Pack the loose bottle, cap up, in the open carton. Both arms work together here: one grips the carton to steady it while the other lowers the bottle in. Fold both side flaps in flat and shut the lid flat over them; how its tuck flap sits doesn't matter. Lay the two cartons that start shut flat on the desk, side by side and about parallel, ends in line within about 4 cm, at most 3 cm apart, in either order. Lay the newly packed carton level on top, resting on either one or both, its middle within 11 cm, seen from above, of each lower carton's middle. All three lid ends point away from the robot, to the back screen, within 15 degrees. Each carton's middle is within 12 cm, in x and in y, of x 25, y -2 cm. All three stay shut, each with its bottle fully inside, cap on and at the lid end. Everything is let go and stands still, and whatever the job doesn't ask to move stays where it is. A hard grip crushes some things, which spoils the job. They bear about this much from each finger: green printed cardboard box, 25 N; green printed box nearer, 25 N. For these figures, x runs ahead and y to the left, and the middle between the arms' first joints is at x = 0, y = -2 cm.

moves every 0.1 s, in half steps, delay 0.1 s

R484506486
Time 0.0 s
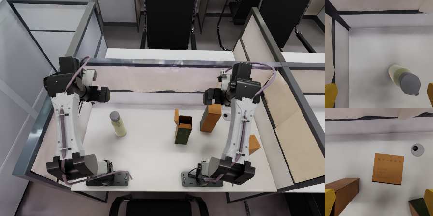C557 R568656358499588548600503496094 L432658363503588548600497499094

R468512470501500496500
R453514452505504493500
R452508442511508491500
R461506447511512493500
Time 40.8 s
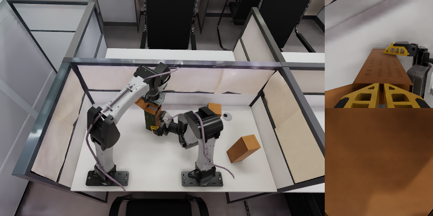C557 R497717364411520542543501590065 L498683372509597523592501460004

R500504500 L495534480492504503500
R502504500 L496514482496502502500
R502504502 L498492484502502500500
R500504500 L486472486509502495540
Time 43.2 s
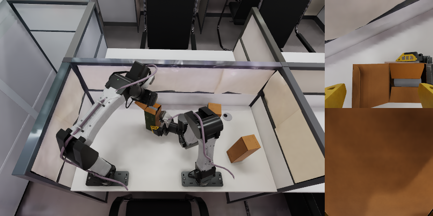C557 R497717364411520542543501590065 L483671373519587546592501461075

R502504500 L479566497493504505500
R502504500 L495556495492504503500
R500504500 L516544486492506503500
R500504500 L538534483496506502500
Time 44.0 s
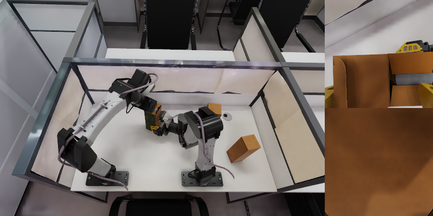C557 R497717364411520542543501590065 L488677368520589541589500455075

R500504500 L578472476
R502504500 L579490474500492500500
R502504502 L553502485500490502500
R500504500 L544522484499488504500
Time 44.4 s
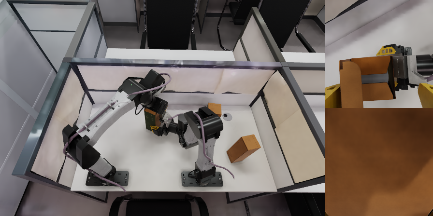C557 R497717364411520542543501590065 L501675363522589540588499453075

R500504500 L544538482499488506500
R500504500 L546550482497492506500
R502504500 L536560485497492506500
R502504500 L519556491497490506500
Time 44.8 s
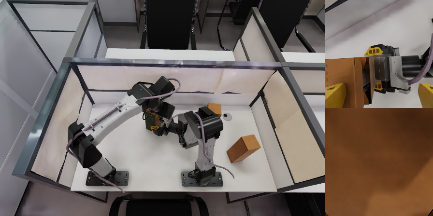C557 R497717364411520542543501590065 L507679360522589540589499454075

R500504500 L511546495499492506500
R500504500 L504538498499492506500
R500504500 L504534498499494504500
R502504500 L502528498499494504500
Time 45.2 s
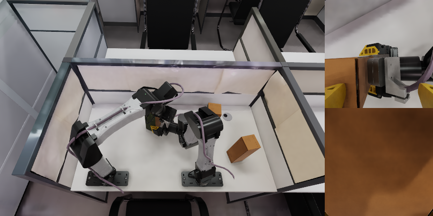C557 R497717364411520542543501590065 L508683360521588542590500456075

R502504500 L501528494497496506500
R502504500 L491506505497494504500
R500504500 L482482516498492502500
R500504500 L475470513496492502500
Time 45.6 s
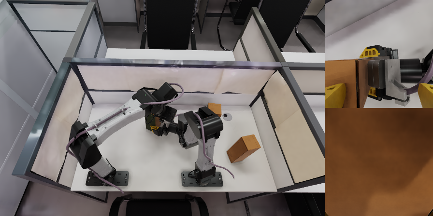C557 R497717364411520542543501590065 L507682360520588542590500456075

R500504500 L472462514498494502500
R502504502 L489468509
R502504502 L499478506
R500504500 L502484504
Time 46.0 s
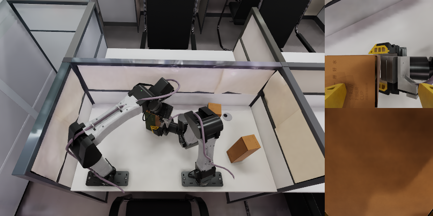C557 R497717364411520542543501590065 L503680361518589541591501459075

R500504500 L502484504
R500504500 L502484504
R502504500 L502484504
R502504500 L504488503
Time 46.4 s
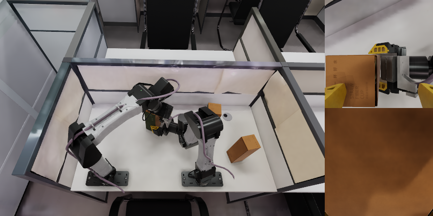C557 R497717364411520542543501590065 L504678361519589542591500458075

R500504500 L502496502
R500504500
R502504500
R502504500
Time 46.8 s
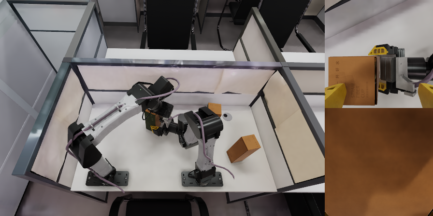C557 R497717364411520542543501590065 L504677361519589542591500458075

R500500500500500500528 L489506493506500499519
R500496500502500500528 L478512485512500498519
R497482504508500503514 L464516472524502495509
R495472509513498504500 L455512463533502494500
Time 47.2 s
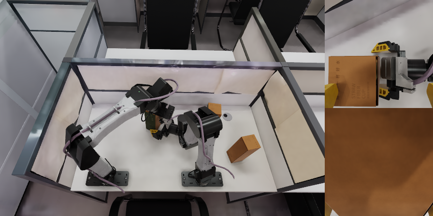C557 R497721363413525542544505590092 L501678360522584549591500459094

R524472499509504505500 L451514464539502493500
R553472491505510505500 L450522470539500493500
R543466492507508507500 L461526481524498501500
R546454494505510509500 L468534484520498501500
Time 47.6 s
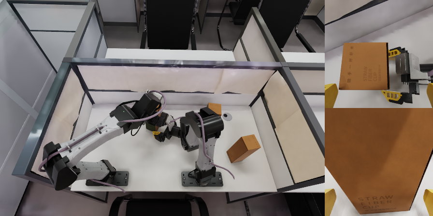C557 R505723360416529546550509586093 L495679356528571565591501459094

R553456487498514512500 L476540489524500497500
R549458490498514512500 L476540485518500500500
R545458492491518511500 L476544485518500498500
R548456494487522508500 L482548486522502495500
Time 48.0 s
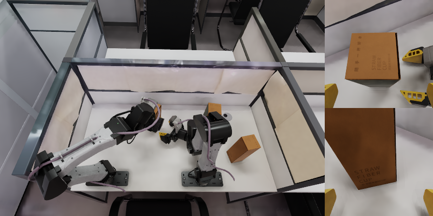C557 R513724356421534551558519579093 L493682356531562572591501459094

R552444499491526505500 L482564482524502495500
R550438510496530502500 L484570482522502495500
R549432518502532500500 L483574480522502495500
R551426524506534497500 L481576480522502495500
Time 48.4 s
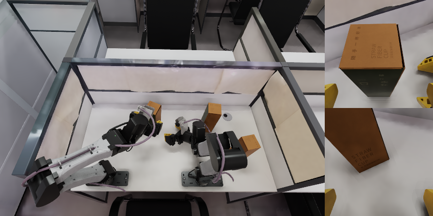C557 R522721351431545556571531563093 L492691354538545581591499458094

R556424525509536495500 L480564484522498495500
R558418527513538494500 L477554491520496495500
R566410528517540492500 L479538493512496500500
R574406525519544490500 L483530492505498505500
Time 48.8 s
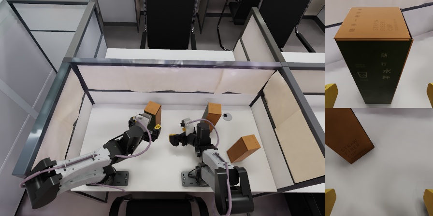C557 R530719348443554562582532548093 L490696353539535585591498459094

R580404524521546487500 L489520493
R584402524524546485500 L493516493
R588402523526546483500 L493518493
R591402519526546481500 L493518493
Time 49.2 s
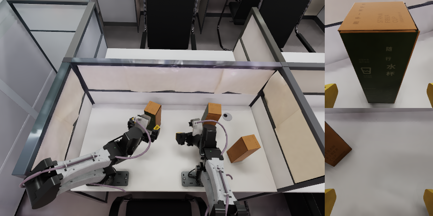C557 R544712346466560573594524524093 L489697353538535585591500459094

R565412522526534485500 L495514495
R565412520528532482500 L498506496
R571414515524534481500
R567412516526530481500
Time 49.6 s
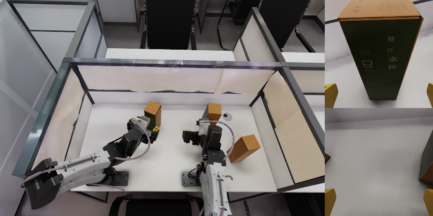C557 R552709346482561577598518509093 L489698352538535585591501459094

R563412518526528481500
R558418515524524481500
R554420513522520481500
R546422514522516483500
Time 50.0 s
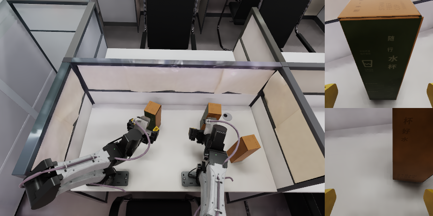C557 R561704346498560580599511494093 L489698352538535585591501459094

R538426513522512483500
R530432512520508485500
R526436513518508486500
R524434515518506486500
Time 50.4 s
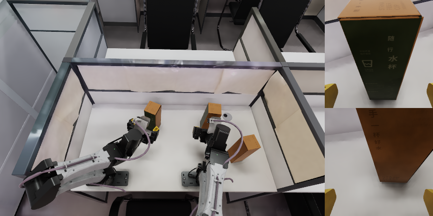C557 R565703346504560580599507489093 L489698352538535585591501459094

R526436515518508486500
R526436515518508486500
R526436515519506488500
R522436515519504488500
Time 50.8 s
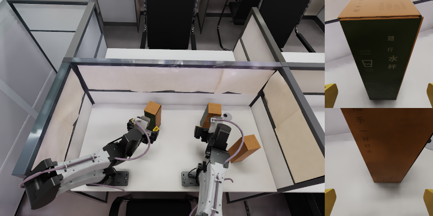C557 R567702346509560579599504486093 L489698352538535585591501459094

R514438514519502490500
R508438515519500490500
R508438515521500491500
R508440515519500491500
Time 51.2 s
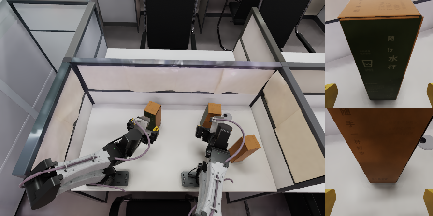C557 R568702346510561579599503485093 L489698352538535585591501459094

R506440515519498491500
R506450513517498494500
R503468508513500494500
R501484504508500497500
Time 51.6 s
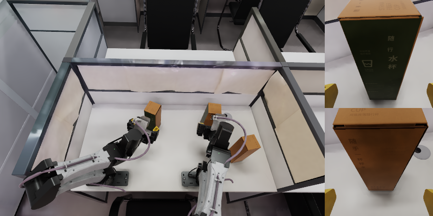C557 R569696347512555583599501485093 L489698352538535585591501459094

R500490502
R498496500
R498496500
hold
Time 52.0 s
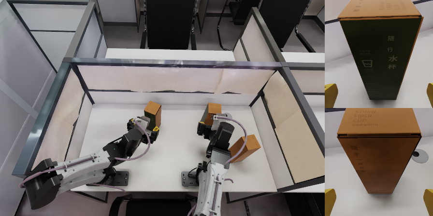C557 R569695347513553584599501485093 L489698352538535585591501459094

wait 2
R497520508500498500500 L499514508498498500500
R496540515498496502500 L496528519498496502500
R496560517496498502500 L497538521499496504500
R492584513489496505500 L496540519497498506500
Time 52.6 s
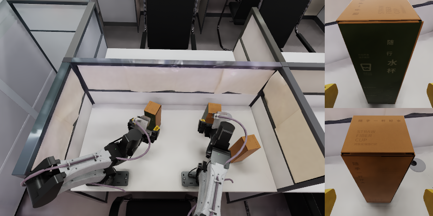C557 R570693351513547587599499485093 L489700354538534586592500460094

R494580513489498505500 L500534516499500504500
R496572513491498505500 L502530516
R497570510491500505500 L502532514499502504500
R497568508491500505500 L502530514
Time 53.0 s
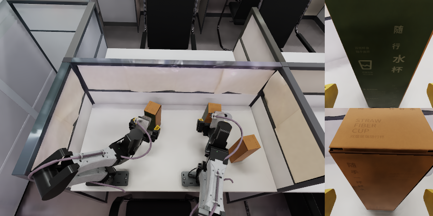C557 R570698355511545589599499488093 L490704357537532587592500460094

R497566508491502507500 L502528516501502504500
R497562508493502507500 L502526516
R505552509495506507500 L502528516501500504500
R513542510497508504500 L502526516
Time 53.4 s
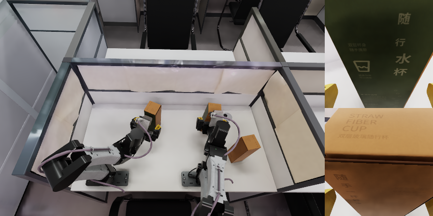C557 R571700360512540591599499488093 L492706359538529588592500460094

R510540501493506505500 L505524522500500502500
R503546492489506505500 L507520525502500502500
R498544486489504505500 L513516523504504499500
R500542486489504505500 L520510518504506499500
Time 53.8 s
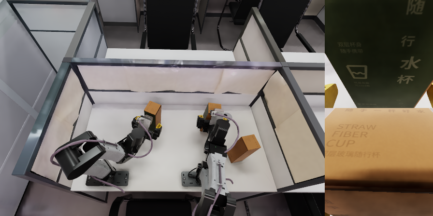C557 R572700361513540591599498487093 L493708362538526589592500461094

R500542486489504507495 L516506512502506502495
R498542486489504507495 L509504511500504502495
R498536488491502505492 L509496511502502500492
R499524492494502503492 L507496511500502500492
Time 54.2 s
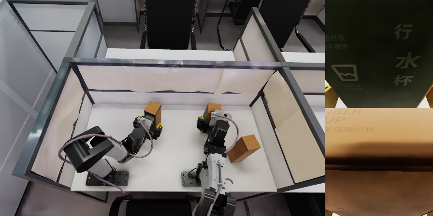C557 R571704360513543589599500486084 L494709362540526588591501459085

R499512496496500502492 L505496511500502500492
R500506498498500500492 L505496511500502500492
R500502500500500500492 L505496509500500500492
R498500500500500500492 L505498505500500500492
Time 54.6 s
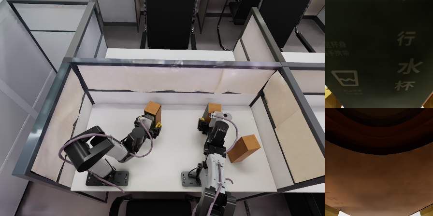C557 R571705360513544589599501485072 L494708364540525588591500458073

R500500500500500500492 L502502504500500500492
R502500500500500500492 L500502502500500500492
R500500500500500500495 L500500502500500500494
L502496500
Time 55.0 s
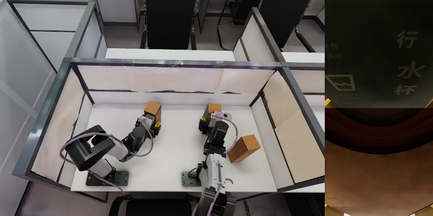C557 R571705360513544589599501485065 L494709364540527588591501458066

L502496500
L502496500
R502472504506500499507 L502476500504500498507
R503444506510500497500 L502458502505500495500
R501448504506500497500 L500452500503500496500
R499450506504498499500 L502450502503500496500
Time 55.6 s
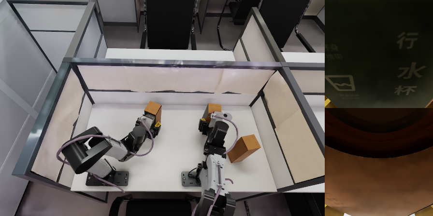C557 R571705358513546588599501485066 L494709363540530587591502458066

R503452510506500499500 L505450505507500493500
R504452512510500497500 L507452509509498491500
R502454514512498496500 L507458509509498491500
R502454514512498496500 L505462509509498491500
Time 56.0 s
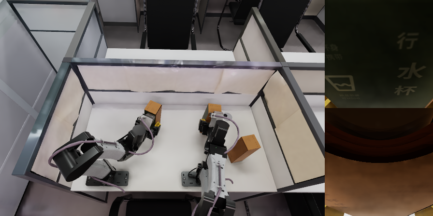C557 R571704358512549587599501485066 L494708363540532586590503457066

R502454514512498496500 L505462507509498491500
R502454514512498496500 L505464507509498491500
R502454514512500496500 L505468507509498491500
R504460514510500497500 L503482506505498495500
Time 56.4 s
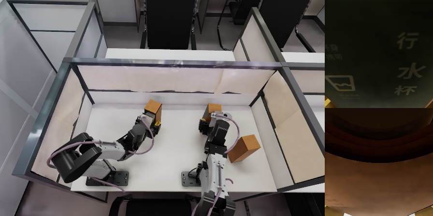C557 R571703358513548587599501485066 L495704363541528587590501457066

R503474510508500497500 L500490502
R502488504 L498494502
R500496502 L498496502
hold
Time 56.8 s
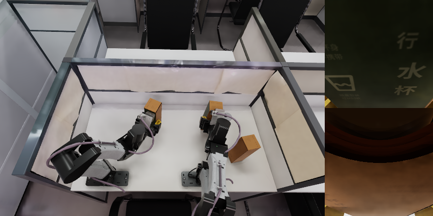C557 R571700359513546588599501485066 L495703364541527587591501458066

hold
hold
hold
hold
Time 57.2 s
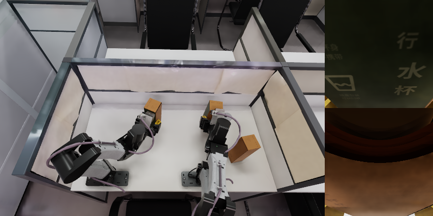C557 R572699360513545589599501485066 L495703364540527587591501458066

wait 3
L494500503494498501500
L489500505488496504500
L481496509482496504500
L479488509480496501500
R488508500490498503500 L481484507479496497500
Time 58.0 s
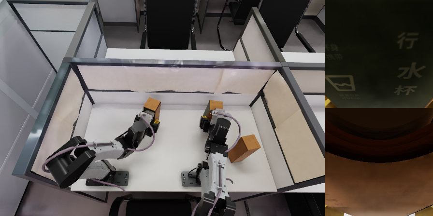C557 R572699360513545589599501485066 L491704365535537586592504461066

R478512503481496507500 L484484504477496495500
R460504505471494510500 L484490500475496495500
R451490508467494510500 L482492498475496495500
R444478507467494508500 L481492496473496495500
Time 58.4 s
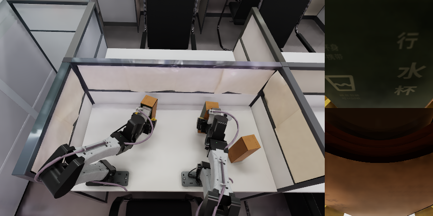C557 R565703359505561579600503491066 L487703365530550581593502464066

R444476505467496508500 L479490495473496495500
R442482501463498507500 L479490491473494495500
R439486500460500505500 L478490489471494496500
R437490496460502503500 L476496487467494498500
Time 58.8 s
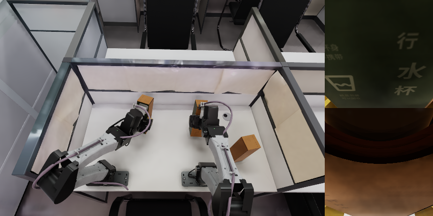C557 R553701359497579562600505498066 L481703364525563573595500468066

R434494492460502501500 L472498485467492498500
R434500488458504501500 L469504482464492499500
R432506487458504499500 L469510476458490501500
R429510483458504499500 L464510472454490502500
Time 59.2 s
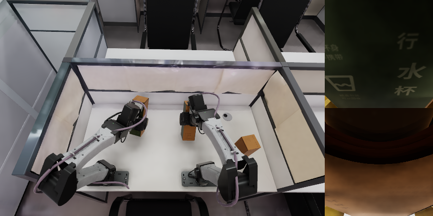C557 R541701357495592539600505501066 L474703361518577561596498473066

R427514479455504498500 L464512470452488502500
R426518475455506498500 L461510467452488502500
R422522474453506498500 L463510466452488502500
R447516477468506500500 L479510475466492500500
